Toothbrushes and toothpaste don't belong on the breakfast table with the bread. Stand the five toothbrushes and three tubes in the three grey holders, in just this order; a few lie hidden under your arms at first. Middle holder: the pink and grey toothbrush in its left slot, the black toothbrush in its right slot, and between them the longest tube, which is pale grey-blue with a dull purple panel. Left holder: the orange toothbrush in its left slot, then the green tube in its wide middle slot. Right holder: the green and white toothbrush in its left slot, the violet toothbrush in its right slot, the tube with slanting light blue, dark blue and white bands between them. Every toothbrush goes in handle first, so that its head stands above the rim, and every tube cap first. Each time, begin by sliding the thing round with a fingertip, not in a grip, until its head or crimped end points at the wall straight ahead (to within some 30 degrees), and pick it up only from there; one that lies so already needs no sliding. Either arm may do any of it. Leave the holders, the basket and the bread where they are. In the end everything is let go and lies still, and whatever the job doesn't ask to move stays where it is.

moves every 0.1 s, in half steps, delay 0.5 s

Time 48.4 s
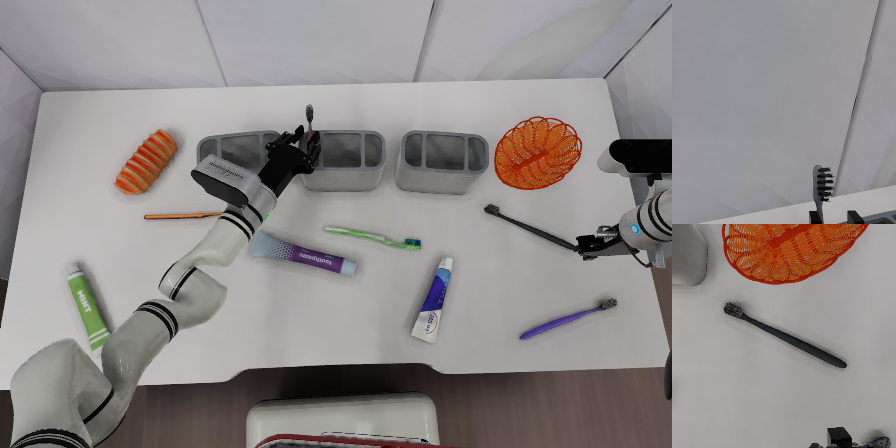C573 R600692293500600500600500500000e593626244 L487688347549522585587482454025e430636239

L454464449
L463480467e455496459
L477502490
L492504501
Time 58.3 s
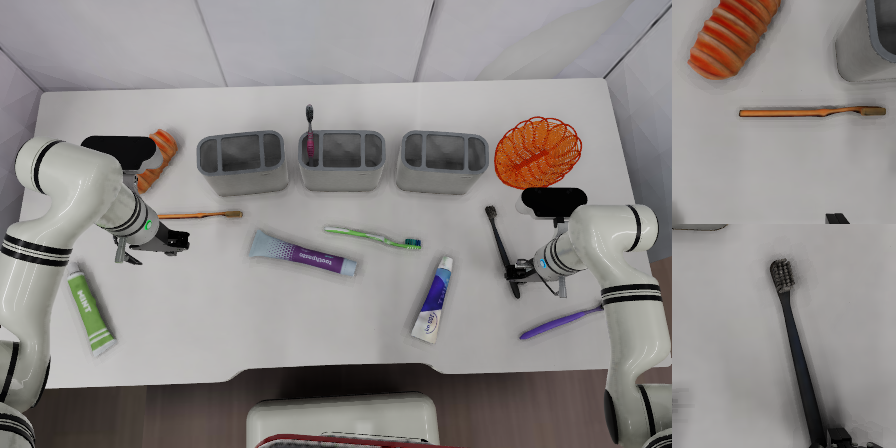C573 R581722288501600500600499499000e582638235 L430695295500600500600500499000e415624246

R506436580502500500521
R498432580502500500510
R498456550502498500505
R497482518
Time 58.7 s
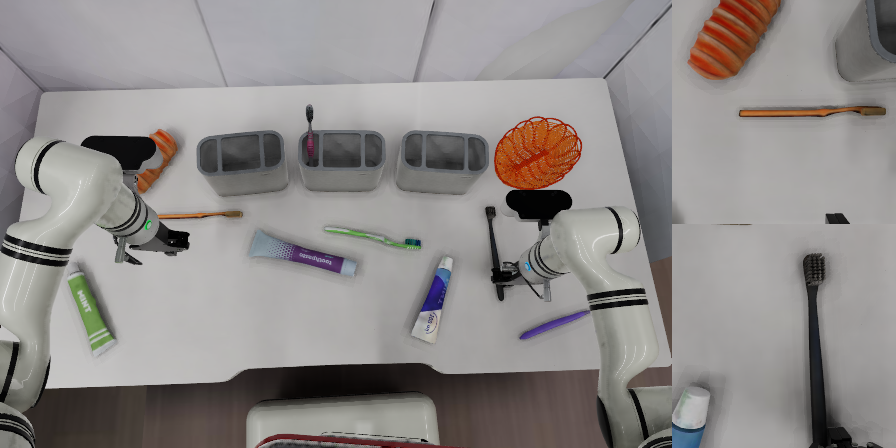C573 R575719288500600499600500500003e581637238 L430695295500600500600500499000e415624246

hold
hold
hold
hold
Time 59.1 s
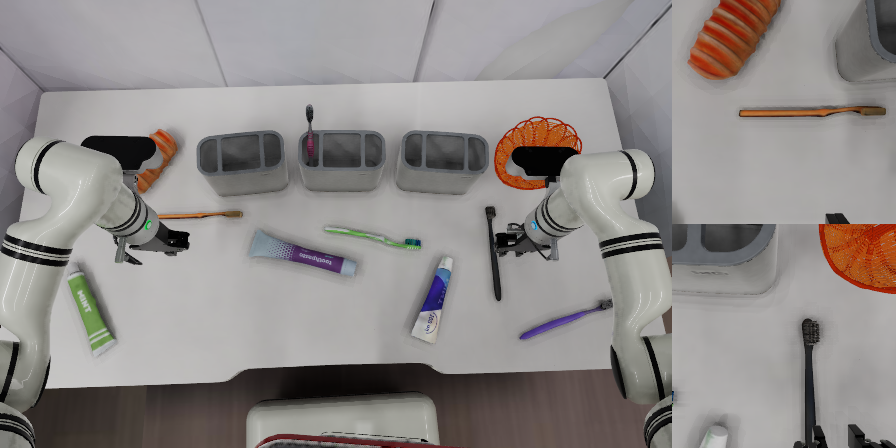C573 R575708302500600500600500500024e582630248 L430695295500600500600500499000e415624246

R497510512502500500500
R492520525
R481532540504498500500
R476538548506498500500
R479538540506498500500
R486536529
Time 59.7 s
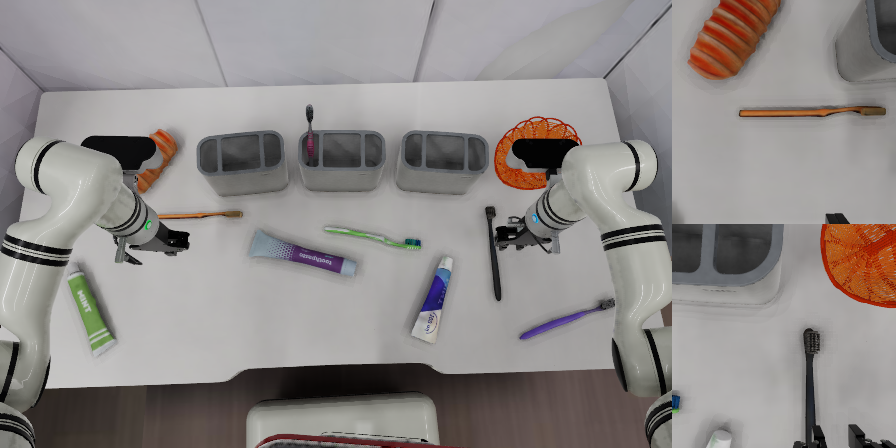C573 R576709302500600500600500500024e580628251 L430695295500600500600500499000e415624246

R491526515
R492516507
R494510504502498500490
R498506500500500500490
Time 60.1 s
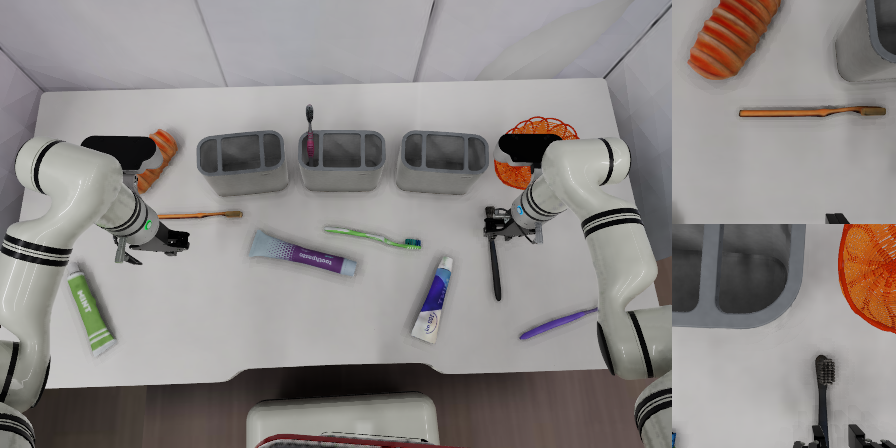C573 R573717310500600503600500500024e576626255 L430695295500600500600500499000e415624246

R500506500500500500479
R502508498500500500484
R500504500500500500493
R500504500500500500493
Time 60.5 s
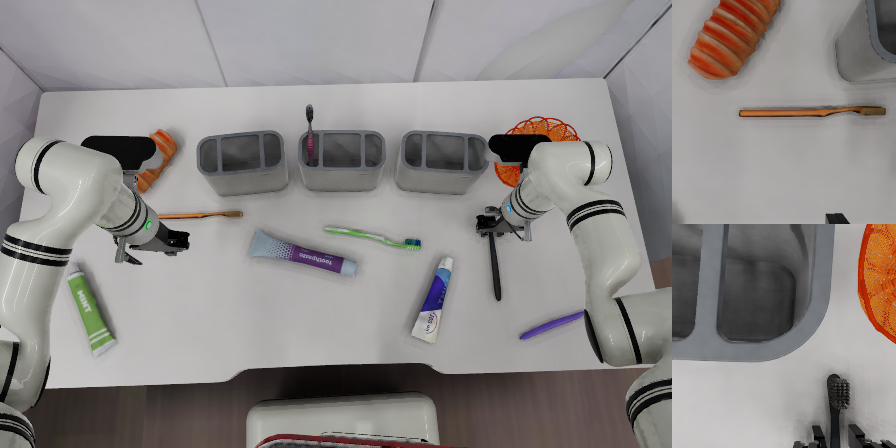C573 R572721311500600504600500500021e573624258 L430695295500600500600500499000e415624246

R500494500500500500493
R500486500
R502466500
R506450500
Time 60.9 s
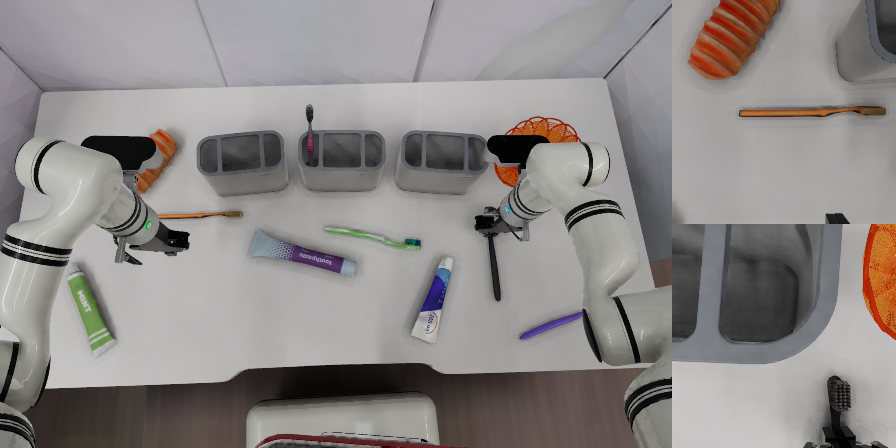C573 R571721311500600504600500500007e573624258 L430695295500600500600500499000e415624246

R506444500
R506446498
R504468500
R504490500
